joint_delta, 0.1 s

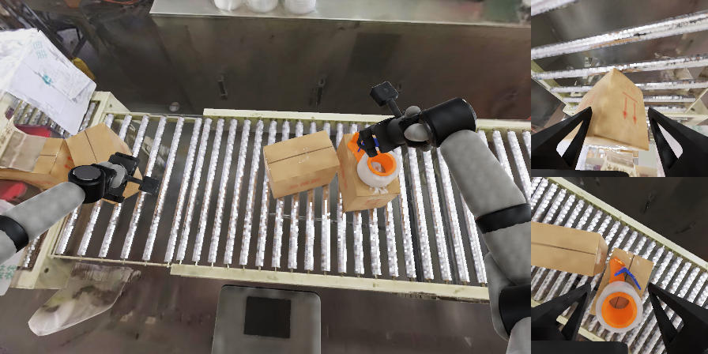R joints -43 44 -33 -85 37 61 -25, 570 -273 258, 39 21 -90, 49 -87 1, 88. L joints -50 55 -72 -73 -28 14 -48, 467 431 131, 17 33 -93, -97 20 -10, 86. Camera 200 -41 848, 39 6 -92, 6 -100 -4

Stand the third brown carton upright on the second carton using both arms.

R500500500500500500500501 L499559476481490442535499
